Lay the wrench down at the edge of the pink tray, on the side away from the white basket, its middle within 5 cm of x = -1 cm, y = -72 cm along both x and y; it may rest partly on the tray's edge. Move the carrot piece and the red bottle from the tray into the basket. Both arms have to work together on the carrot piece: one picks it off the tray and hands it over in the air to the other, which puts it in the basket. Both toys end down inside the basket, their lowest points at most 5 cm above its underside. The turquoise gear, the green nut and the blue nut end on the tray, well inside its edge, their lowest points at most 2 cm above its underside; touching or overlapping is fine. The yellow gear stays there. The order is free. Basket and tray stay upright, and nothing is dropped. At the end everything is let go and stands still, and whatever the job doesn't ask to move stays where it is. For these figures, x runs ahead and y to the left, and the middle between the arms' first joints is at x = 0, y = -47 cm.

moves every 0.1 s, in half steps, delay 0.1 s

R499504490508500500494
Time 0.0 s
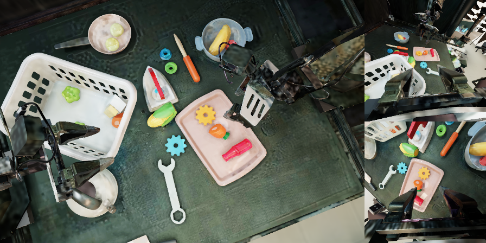C580 R526655292454589499549526583062 L460632267587538531543470415063

R496508479514502500494
R492508460524500502500
R484502452528500503500
R483498456527498505500
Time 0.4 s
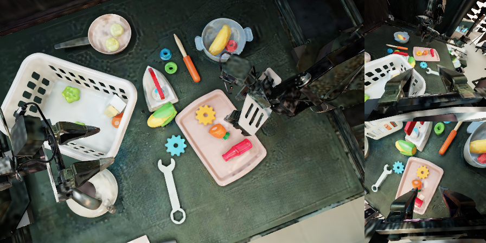C580 R526658287455588513551513585058 L460632267587538531543470415063

R484496463521500505500
R487496469517500506500
R489496471514500503500
R488494473511500503500
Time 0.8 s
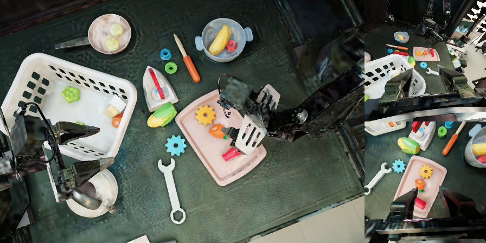C580 R525660284455586522551504586058 L460632267587538531543470415063

R488494476508500503500
R489492477507500504500
R489492477508500506500
R491492476508500506500
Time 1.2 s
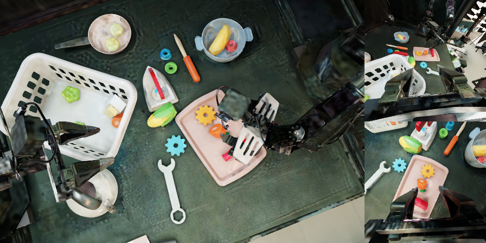C580 R524660281455585528551498586058 L460632267587538531543470415063

R492490483504500504500
R492490488
R490488490
R492488491
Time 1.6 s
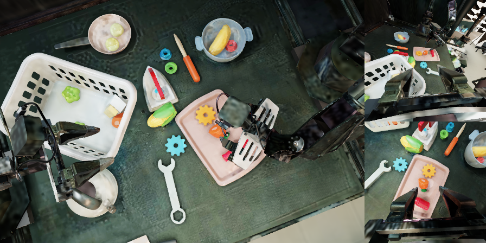C580 R524661280455584531551496586058 L460632267587538531543470415063

R492488491
R493488493
R493490493
R497492494
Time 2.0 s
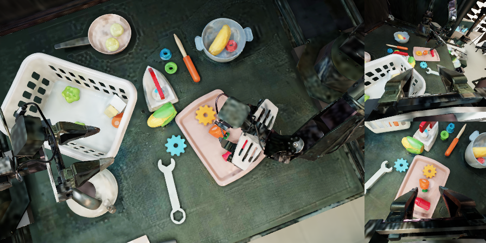C580 R523660279454583530551497586058 L460632267587538531543470415063

R499494496
R500496497
R499496499
hold
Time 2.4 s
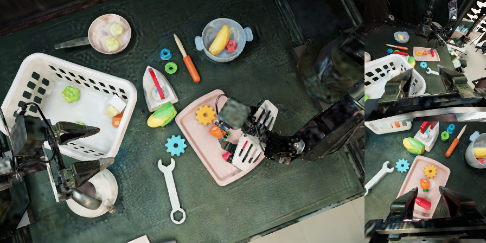C580 R523660279454583530551498586058 L460632267587538531543470415063

hold
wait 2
R497510500
R496520501
R493538501500502500500
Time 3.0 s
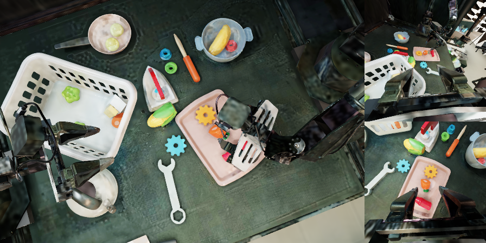C580 R522660278452583529551499586058 L460632267587538531543470415063

R491552505
R491558511
R490558518
R492552521504502496500
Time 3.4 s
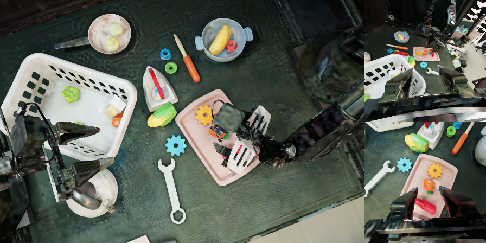C580 R520667277451583528551501586058 L460632267587538531543470415063

R497546523504504496500
R502532520504502496500
R505520517504502496500
R507514516504502496500
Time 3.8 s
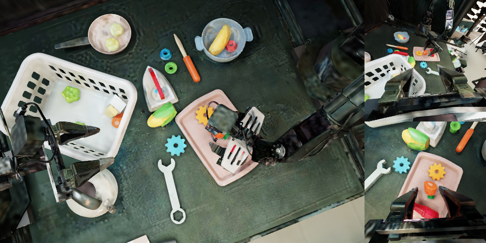C580 R519671278452583529551500586058 L460632267587538531543470415063

R508514517504502496500
R507514516
R507512516
R505510514
R504506510
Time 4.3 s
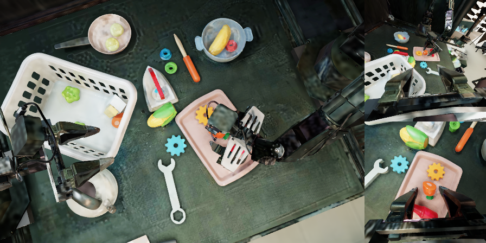C580 R519672279453583530552499586058 L460632267587538531543470415063

R503504506501500499461
R500502503500500500461
R500502500500500500475
R501502501500500500486
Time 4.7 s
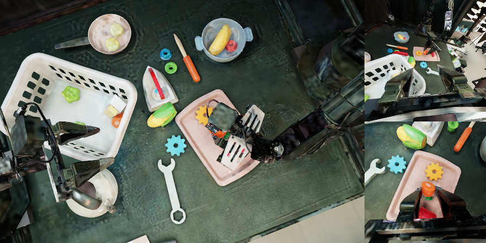C580 R520672280453583530552498585032 L460632267587538531543470415063

R500500500500500500487
R500500500500500500487
R504486499 L510496502487496493500
R507472496 L521492505475492485500
R504446493 L530488508468488481500
R499424484 L538478511468488478500
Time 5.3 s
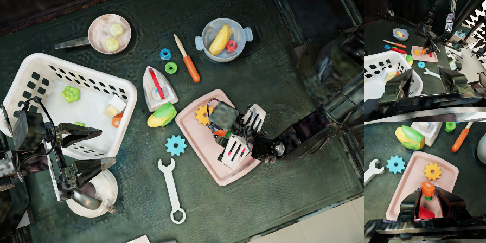C580 R521670281455583532553496585032 L462633267588538530545455423063

R485414478496482501490 L539474512467486477500
R474414475494464503490 L542472512467486477500
R459418478494456503490 L541474511465488475500
R448418483491456503490 L541472511465488475500
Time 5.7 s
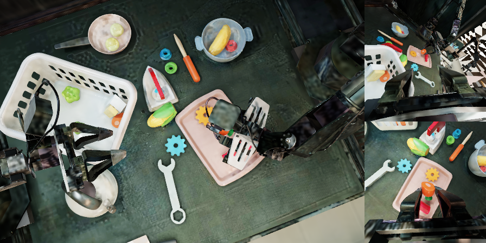C580 R518657279451584522533494594032 L468630268590533530544430444063

R442418486491456503490 L541472511468488475500
R439416486491456503490 L541472511468488475500
R440416483493456504490 L542472509465486475500
R440416483491456503490 L541472508465488475500
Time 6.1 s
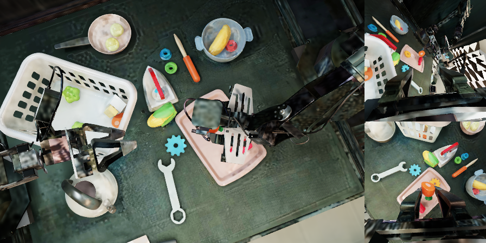C580 R509646279450587507503494600032 L474628270591528532538414467063

R441416485490460504490 L540474504467490477500
R445420486489466505490 L537476504472490480500
R457432483490474507490 L531476501479492481500
R462438484490478507490 L530478499482494484500
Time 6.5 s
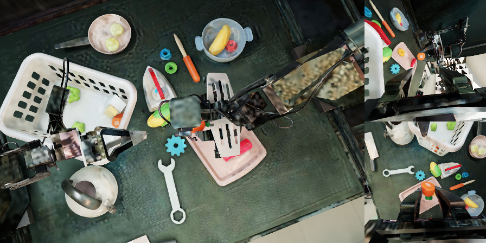C580 R502638278452587494481497598032 L479627271591525533531406486063

R468442484491480505490 L525478501483496485500
R469448488493484504490 L524478499485496487500
R473456489494488506490 L521478499490496487500
R475462488494488506490 L518478499492498488500
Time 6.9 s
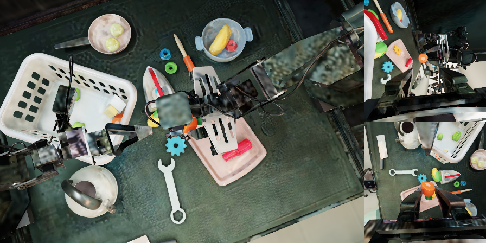C580 R499633277453587488472498596032 L481626272591523534526403496063

R480468488494492506490 L516482499496500493500
R482470490496494504490 L517482500495498491500
R482468490496492504490 L520480500492496488500
R479468490496490504490 L523478498488496487500
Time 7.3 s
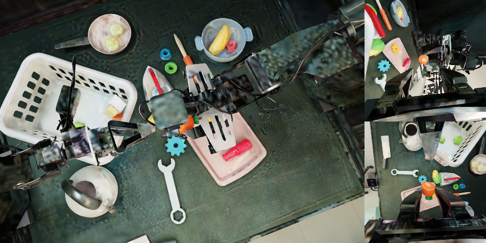C580 R498631277454588485467499595032 L482625272591522536522403503063

R478468491494492506490 L521478499489498488500
R482472493494496506490 L517480498495500491500
R486474491494498506490 L511482497500500494500
R488478490497498506490 L509482497
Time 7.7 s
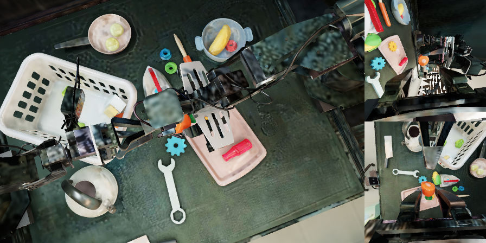C580 R497630277455588483464500593032 L484625273591521536519402510063

R488478490497498506490 L510482496503502494500
R489478491497500506490 L510482496504502496500
R490478490496500507490 L507488496
R492482491497498506490 L503494497
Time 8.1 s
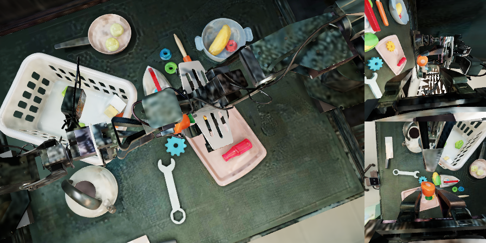C580 R496629277454587483464500593032 L485623272591519536517402509063

R496488493 L501496499
R497490494
R499496496
R500496497
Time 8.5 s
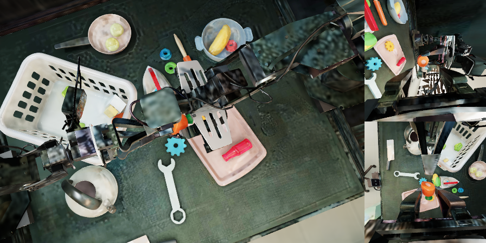C580 R495628276453586482464500593032 L485623272591519536517402508063

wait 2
L510504504
L518508507
L531516512
L536518515
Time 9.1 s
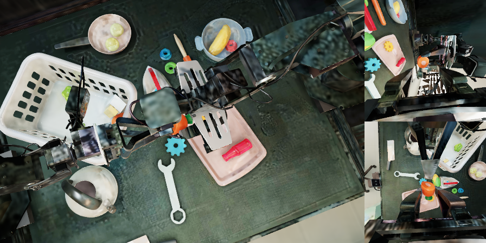C580 R495627276453586482464500593032 L488624273592519536517402508063

L529516516
L524510516
L522508515
L521508516
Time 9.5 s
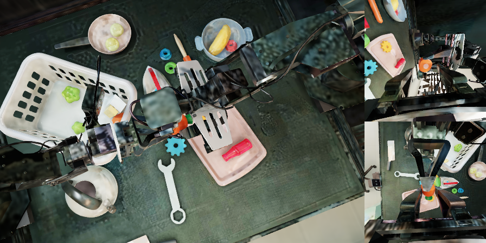C580 R495627276452586482464500593032 L494626274592519535517402507063

L518504516
L512502516
L510502516
L510504516
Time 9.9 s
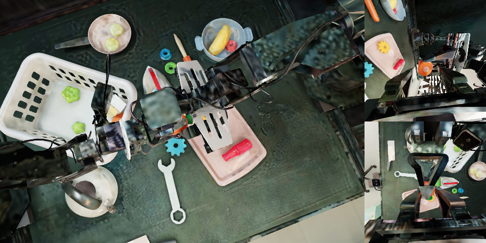C580 R495627276452586482464500593032 L497626275592519535517402507063

L512506516
L510504516
L503504514
L498500513
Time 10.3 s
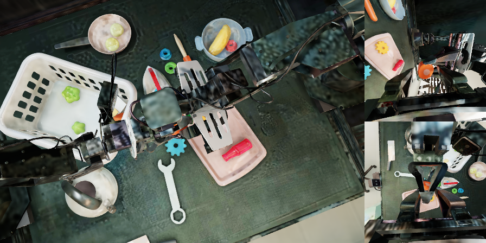C580 R495627276452586482464500593032 L499627275592519535517402507063

L497500511
L497500511
L497500511
L497500508
L498500504500500500460
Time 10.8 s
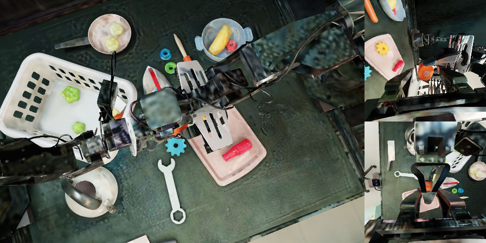C580 R495627276452586482464500593032 L498627277592519535517402508063

L501502501500500500460
L500500500500500500469
L500500500500500500485
L500500500500500500486
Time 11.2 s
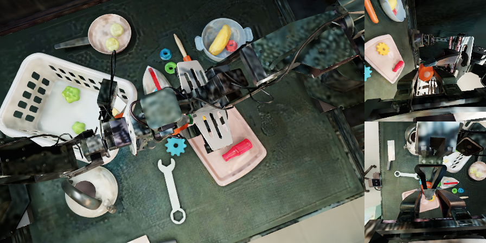C580 R495627276453586482464500593032 L498627277592519535517402508033

L500500500500500500486
L499500501500500500486
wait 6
R500500500500500500525
R499500501500502500525
R500500500500500500518
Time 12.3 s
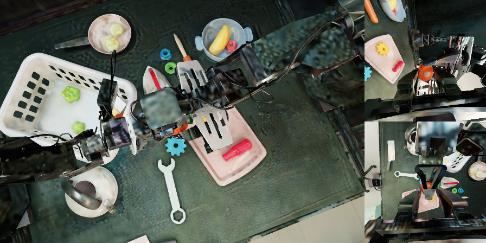C580 R495627276452586482464500593052 L498627277592519535517402508033

hold
hold
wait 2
R511492506 L489498494
R522484509 L476496490
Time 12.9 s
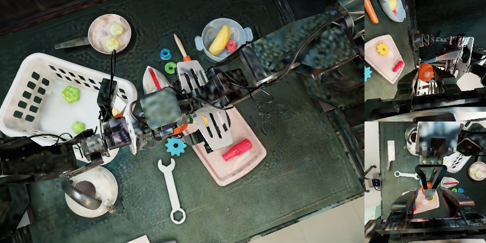C580 R495626276452586482464500593055 L497627277592519535517402508033

R538476514 L454496489501500504490
R548476518 L438496487503502511490
R542490509503492497500 L428504500507502524490
R534504498504484496500 L425514514509502536490
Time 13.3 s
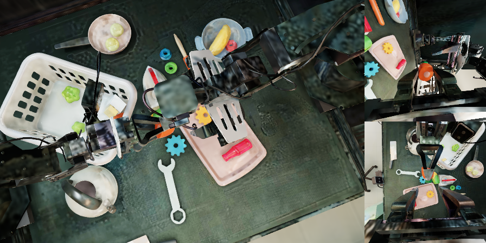C580 R501621279451585481463500593055 L489626275591524535523403506033

R517528481506470494491 L422520519510502543490
R505544470507460493491 L423522518509502544490
R494556464506456492494 L423524518507504545490
R488562462506458492500 L425526519505502545490
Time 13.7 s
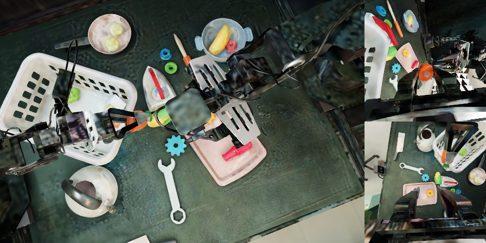C580 R503626274459587473441497581047 L476628279583543536546411500033

R480558461504460493500 L425526519506504547490
R477552461506460494500 L427522520506504547490
R475552463506460494500 L432516521505504545490
R478552463504458493500 L433512523503504544490
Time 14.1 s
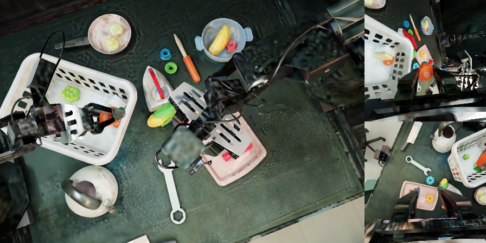C580 R500636266471590466419496558047 L460632282566566535572430496033

R481552463504458493500 L436510523500504544490
R480552464504458493500 L437510521496504542490
R480552464504458493500 L440510521496504542490
R481552463504458493500 L439508520493504542490
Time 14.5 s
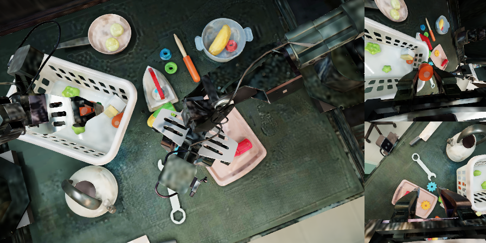C580 R497644259484591463406497533047 L449634286548582533587451494033

R482552461506458494500 L442508520491504542490
R483550459506456494500 L442512520489502544490
R485550456507456493500 L446514519486502544490
R490544457504460493500 L454510516486502538490
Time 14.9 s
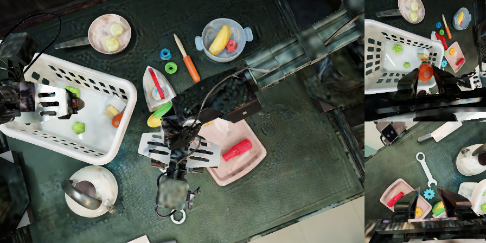C580 R493652254494593463401498510047 L439636288529592527596472494033

R497532467503470494500 L467508512488502528490
R496524473502476496500 L473506509488500522490
R496520476502478496500 L477506508490500521490
R496520476502480496500 L479506509491500520490
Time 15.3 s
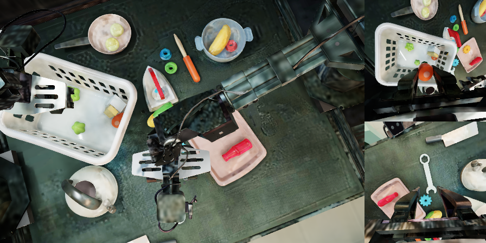C580 R492657250502594465400500493047 L433637290514597520599486494033

R498518480503482497500 L481504509491500517490
R500514483501486499500 L486502508493500513490
R500512483501486499500 L487502507494500511490
R500512486500488497500 L489504505494500511490
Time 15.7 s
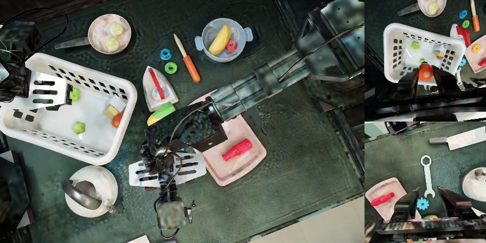C580 R491661247506594466401500483047 L430637290506599516600495494033

R500512486500488497500 L490504507493498513490
R500510486500488497500 L490504507494498511490
R500504489500492497500 L493502504496500507490
R503502492 L498500504
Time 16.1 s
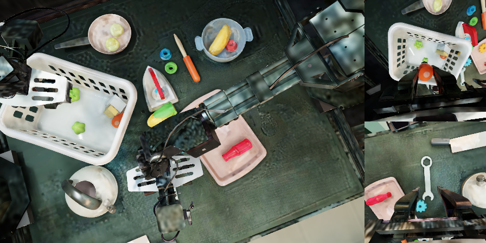C580 R490662246509594467402501478047 L428638291501599514600500494033

R504500493 L501500504
R504498496 L501500504
R504500496
R504500496
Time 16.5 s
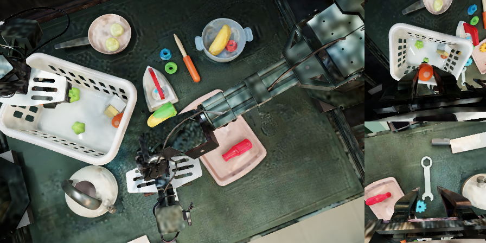C580 R490662246509594467402502478047 L428638291501599513600500494033

R504500496
R503498497
hold
hold
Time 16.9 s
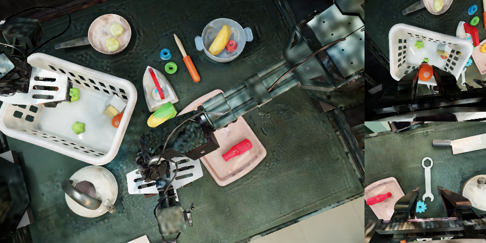C580 R491662245510594467403502477047 L428638292501599513600500494033

hold
R500510497 L500514503
R499520499 L498528504
R497534494 L496552507
R499548493 L490572507
R502554493 L488582508499498501490
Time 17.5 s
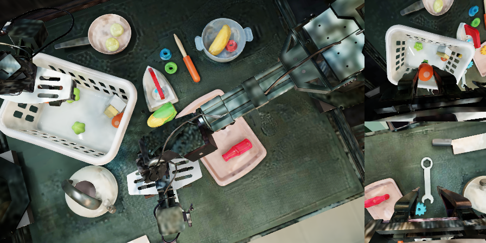C580 R490668244509594467403501477047 L428646294502599513600499495033

R506556492 L489586505
R510548493 L490586501
R509540497 L490586498
R508528500 L492580494
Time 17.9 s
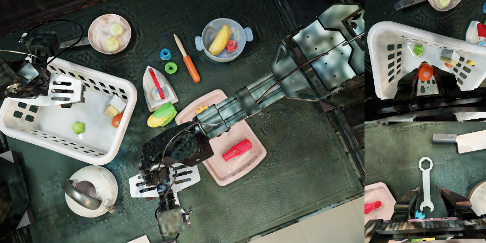C580 R490674242509594467403501477047 L428658295501599514600499495033

R507516504 L493572493
R507510504 L493554493
R507508504 L492542491
R507508504 L490526490
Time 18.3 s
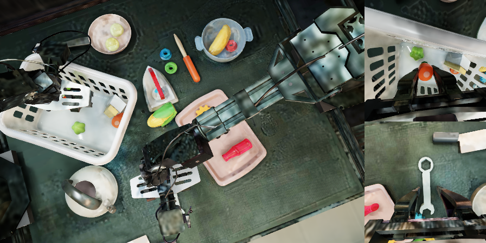C580 R490675242509594467403501477047 L428667296501599514600499495033

R507508504 L489514491
R506506503 L489508491
R504504502 L489508491
R503502503501498499460 L490508490497500503517
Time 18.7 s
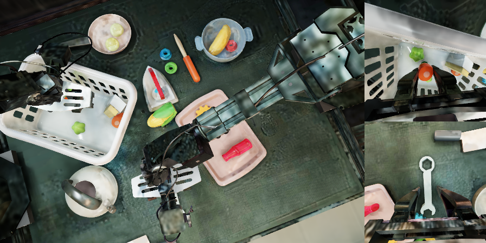C580 R490675242509594467403502477047 L428668296501599514600499495033

R503502503501498499460 L490508490497500503517
R503502503501500499474 L493506493499500501512
R501502501500500500489 L496504496
R500500500501500501489
